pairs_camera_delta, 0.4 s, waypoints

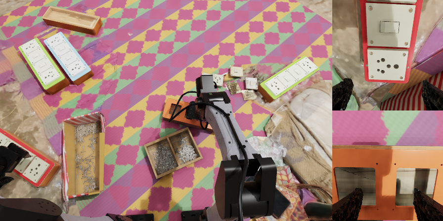R 140 23 749, 5 19 98, 97 23 -9, 63. L -497 190 606, -6 32 94, 46 -83 31, 84. Camera 764, 0 -36 -93

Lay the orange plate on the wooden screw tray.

R: position x=+1 y=-1 z=+7 rotation rx=+0.1 ry=-0.1 rz=+0.0 grip=-1 | L: position x=+1 y=-11 z=-28 rotation rx=+1.7 ry=-3.1 rz=+1.2 grip=+1
